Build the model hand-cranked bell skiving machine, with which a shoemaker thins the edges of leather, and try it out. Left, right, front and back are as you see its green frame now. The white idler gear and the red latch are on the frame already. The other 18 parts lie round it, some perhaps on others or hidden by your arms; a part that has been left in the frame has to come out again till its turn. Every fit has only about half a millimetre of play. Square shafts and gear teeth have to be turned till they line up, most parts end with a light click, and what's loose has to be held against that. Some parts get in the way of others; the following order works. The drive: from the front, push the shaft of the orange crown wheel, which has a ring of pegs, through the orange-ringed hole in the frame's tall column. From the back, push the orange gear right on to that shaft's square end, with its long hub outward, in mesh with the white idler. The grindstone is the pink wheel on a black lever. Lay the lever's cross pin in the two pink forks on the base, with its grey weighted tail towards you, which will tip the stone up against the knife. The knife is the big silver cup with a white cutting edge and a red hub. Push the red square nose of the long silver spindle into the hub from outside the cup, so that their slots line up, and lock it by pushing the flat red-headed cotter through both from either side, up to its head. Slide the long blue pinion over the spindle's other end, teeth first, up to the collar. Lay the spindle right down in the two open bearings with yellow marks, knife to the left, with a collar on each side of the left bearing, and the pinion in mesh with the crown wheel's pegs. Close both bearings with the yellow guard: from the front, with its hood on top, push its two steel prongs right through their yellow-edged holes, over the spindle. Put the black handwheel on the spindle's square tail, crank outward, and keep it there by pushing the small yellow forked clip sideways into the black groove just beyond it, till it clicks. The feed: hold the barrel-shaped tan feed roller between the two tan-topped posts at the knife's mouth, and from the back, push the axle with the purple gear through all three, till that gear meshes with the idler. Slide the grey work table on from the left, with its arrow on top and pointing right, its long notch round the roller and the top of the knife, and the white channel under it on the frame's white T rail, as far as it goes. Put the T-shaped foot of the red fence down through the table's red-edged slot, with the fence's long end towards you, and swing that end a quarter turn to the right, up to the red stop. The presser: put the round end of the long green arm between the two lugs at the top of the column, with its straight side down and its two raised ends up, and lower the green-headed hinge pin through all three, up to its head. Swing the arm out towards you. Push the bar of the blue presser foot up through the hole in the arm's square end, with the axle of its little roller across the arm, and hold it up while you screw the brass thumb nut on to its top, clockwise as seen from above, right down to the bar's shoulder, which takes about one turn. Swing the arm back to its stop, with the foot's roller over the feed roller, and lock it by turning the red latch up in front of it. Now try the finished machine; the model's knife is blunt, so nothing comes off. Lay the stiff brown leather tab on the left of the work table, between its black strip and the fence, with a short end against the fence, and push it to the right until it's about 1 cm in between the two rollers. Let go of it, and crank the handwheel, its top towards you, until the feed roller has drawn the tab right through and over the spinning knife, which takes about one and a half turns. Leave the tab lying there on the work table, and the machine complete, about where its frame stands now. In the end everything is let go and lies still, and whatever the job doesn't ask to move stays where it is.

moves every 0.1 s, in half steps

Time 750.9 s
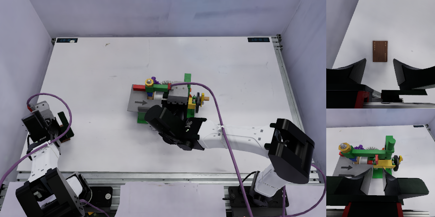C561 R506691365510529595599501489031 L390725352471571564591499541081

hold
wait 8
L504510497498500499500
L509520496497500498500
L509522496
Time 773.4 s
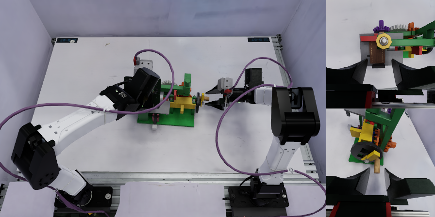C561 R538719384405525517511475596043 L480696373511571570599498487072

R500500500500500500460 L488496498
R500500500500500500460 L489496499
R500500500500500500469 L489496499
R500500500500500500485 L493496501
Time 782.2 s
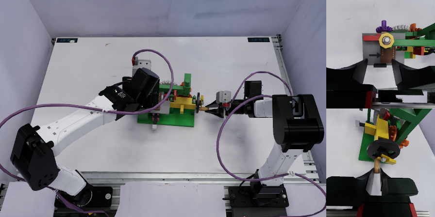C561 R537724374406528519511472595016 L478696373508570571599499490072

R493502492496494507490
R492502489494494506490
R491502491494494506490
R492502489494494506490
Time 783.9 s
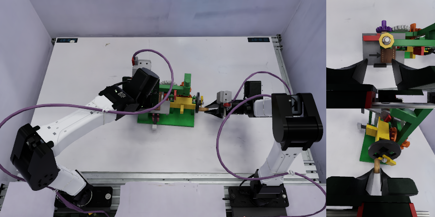C561 R536724373405525517510474596016 L478696373508570571599499490072

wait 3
R501502503
R501504507
R505504516
R506506526
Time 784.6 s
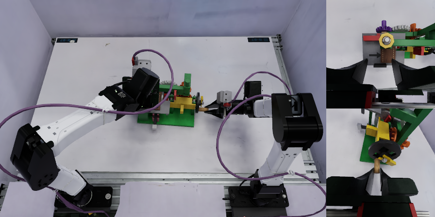C561 R536724373405525517510474596016 L478696373508570571599499490072

R508504534
R507502541
R505498540
R506492542506500497490
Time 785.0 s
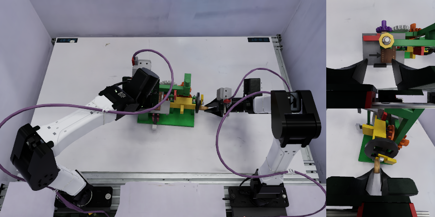C561 R537724375405525516511479597016 L478696373508570571599499490072

R505486544508500498490
R505480549511500497490
R506468551515500497490
R504458555521500496490
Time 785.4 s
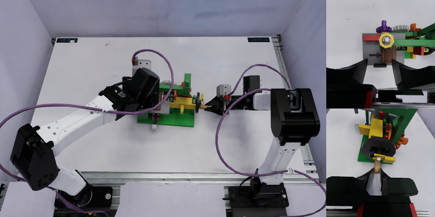C561 R537724377405527515511484598016 L478696373508570571599499490072

R504452555523500497490
R502446554524498498490
R499440550525498500490
R497434546525496500490
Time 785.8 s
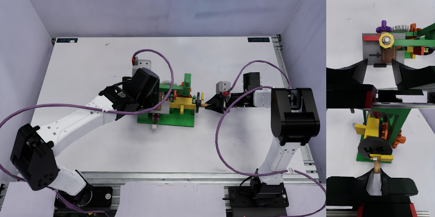C561 R537723378406530515512487598016 L478696373508570571599499490072

R494426543526496503490
R494420540529496502490
R498418540532496504490
R503416540534496505490
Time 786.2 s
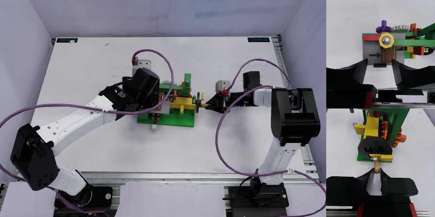C561 R538723378406532515512490599016 L478696373508570571599499490072

R502416542535496508490
R498416545537494507490
R500416546537494507490
R499416547537494507490
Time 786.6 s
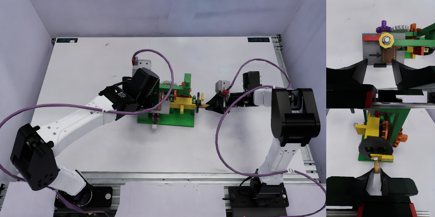C561 R538723377406532514512491599016 L478696373508570571599499490072

R499416547537494507490
R499416547539494508490
R499416547539494508490
R498418545538496510490
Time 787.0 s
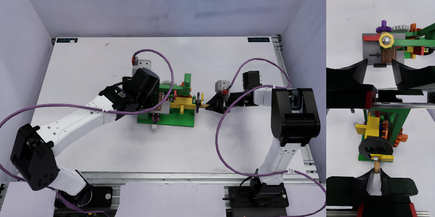C561 R538723377407533514512491599016 L478696373508570571599499490072

R497418546538496510490
R498418545536496509490
R498418545536496509490
R497420542535496511490
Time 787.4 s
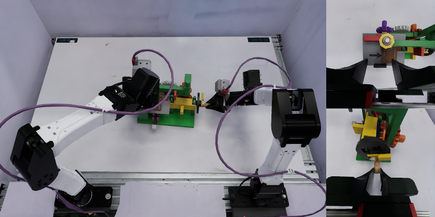C561 R538720380407533516512485598016 L478696373508570571599499490072

R496426537532494513490
R491462509515492511490
R501536507
R501550507495502497490
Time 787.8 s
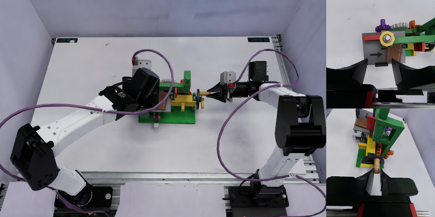C561 R537707382405525517510473596016 L478696373508570571599499490072

R501548507495502497490
R500546504492502498490
R501544498489502496490
R500540491486502497490
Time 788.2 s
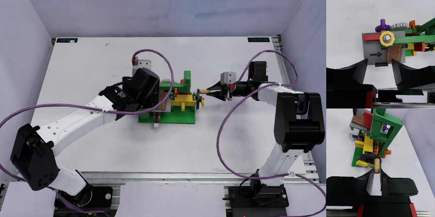C561 R538708385404523518510469594016 L478696373508570571599499490072

R499536486484502496490
R498532483482502495490
R501530482482502495490
R503530483485504494490
R504528484485504494490
R503528483484504496490
R503528483485504494490
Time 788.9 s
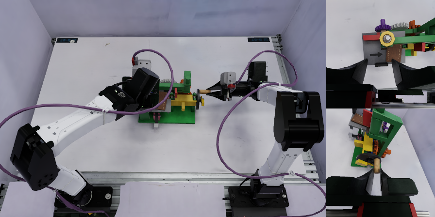C561 R538709386404523518510469594016 L478696373508570571599499490072

R503530483485504494490
R504532481487502495490
R502532480489502496490
R502536480488502498490
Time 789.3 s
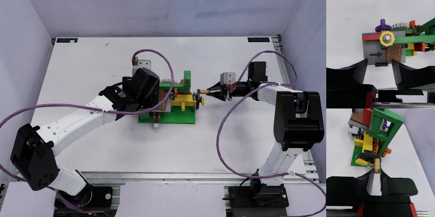C561 R538710386405523518510468594016 L478696373508570571599499490072

R501538478486502497490
R502542476486502497490
R501544473483502497490
R502548471483502497490
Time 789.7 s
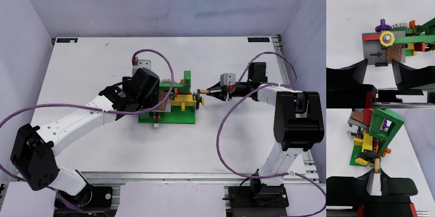C561 R538710386405523519510466593016 L478696373508570571599499490072

R501550469480502498490
R502554467479502497490
R502556464476502498490
R501558462474502497490
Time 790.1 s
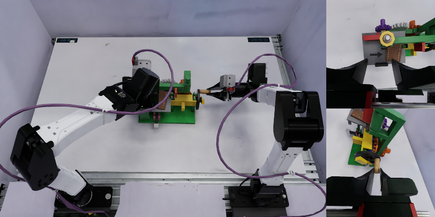C561 R538711387405523519510462592016 L478696373508570571599499490072

R503560458473504499490
R502560455470504499490
R501564453469504499490
R502566451464504498490
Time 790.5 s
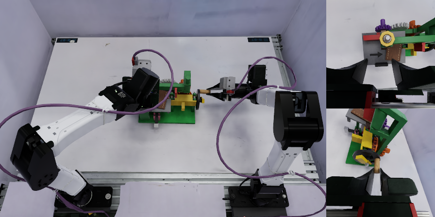C561 R538711387405522521510458590016 L478696373508570571599499490072

R502568448462504499490
R503570446460504498490
R502572444459504500490
R501576441457504499490
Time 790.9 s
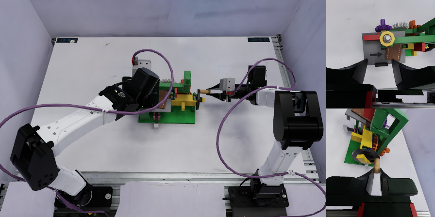C561 R538712387405522521510455589016 L478696373508570571599499490072

R502578439454504500490
R502576439454504500490
R500566438458502502490
R496540450468500505490
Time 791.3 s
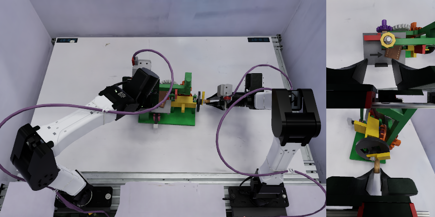C561 R539723381406527519510470595016 L478696373508570571599499490072

R497504480483498506490
R503488511494500503490
R504478521
R504468530503500502490
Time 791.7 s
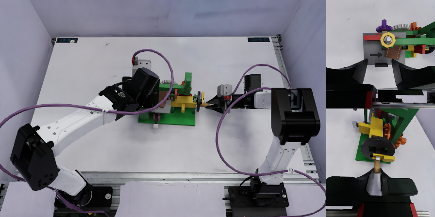C561 R538724379405528516510478597016 L478696373508570571599499490072

R501460531508500502490
R501450535512500502490
R499444534514498503490
R499438534514498503490
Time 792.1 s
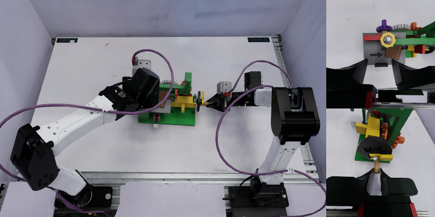C561 R539723380406530516511481598016 L478696373508570571599499490072

R496432528514498503490
R493426524515496506490
R494420519517496507490
R493414517518496508490
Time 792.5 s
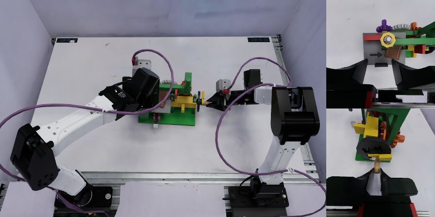C561 R539723380407533515511485598016 L478696373508570571599499490072

R491414504517496510490
R490414494516496512490
R490408490516496512490
R486402483516494516490
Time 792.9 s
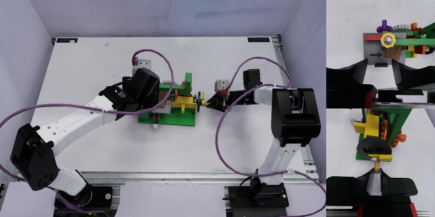C561 R539723379408537515511486598016 L478696373508570571599499490072

R484398480517494519490
R483394481521492521490
R480390487527492522490
R479386493533490523490
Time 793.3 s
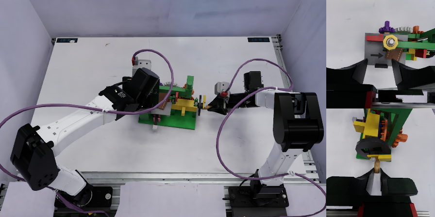C561 R540723375410540516513489599016 L478696373508570571599499490072

R476388489532488525490
R476388489534488526490
R475390488535488527490
R472394484534488529490
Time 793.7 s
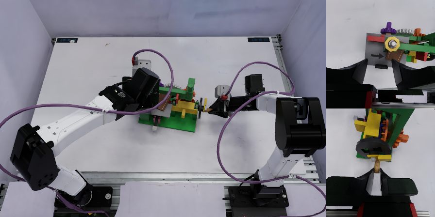C561 R540723371411542518514488598016 L478696373508570571599499490072

R472398484534486529490
R470400488533484530490
R469402494532484529490
R469406494531484531490
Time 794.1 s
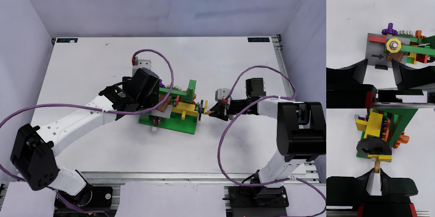C561 R541723369411542519515486598016 L478696373508570571599499490072

R468410491529484530490
R469412490529482530490
R473414494526484531490
R478418499526484531490
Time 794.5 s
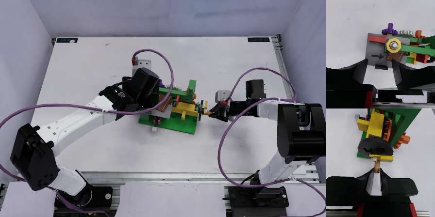C561 R540723368411541520515484598016 L478696373508570571599499490072

R478416499524484532490
R476416498525484530490
R474416497525482530490
R474416497524482532490
R474416497524482532490
R474416497524482532490
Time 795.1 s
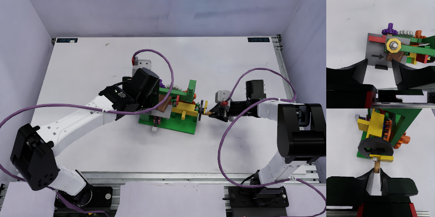C561 R540723368411541520515484598016 L478696373508570571599499490072

R474418497524484532490
R474418497522484531490
R477432496519486527490
R479444497515488522490
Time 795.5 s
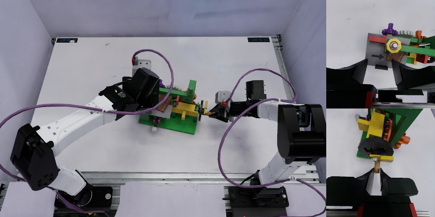C561 R540723368411541520515483598016 L478696373508570571599499490072

R482456499511490518490
R485464498508492514490
R485466498508492514490
R487472499506492510490
R488478500504494509490
R491484500503496506490
R493488501502496505490
R493492501501498503490
R495498502499498502490
R495498502
R496498503
R496496503
R496496503
R498496503
R498496503
R496498503
R496498503
R496496503
R496496503
R497500505496500503490
R495502509494502503490
R497502510492502502490
R497504510492502502490
R499504511494502503490
R497504510
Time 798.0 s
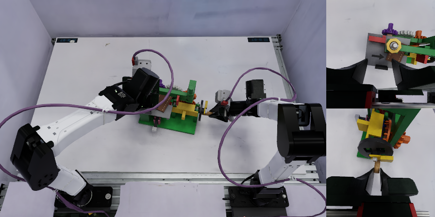C561 R540723368411541520515486598016 L478696373508570571599499490072

R497504510
R497504510
R500502512
R502502513
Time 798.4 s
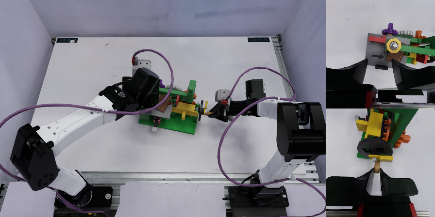C561 R540723368411541519516488598016 L478696373508570571599499490072

R505498516502502501490
R505496519
R504492521
R503490523504502497490
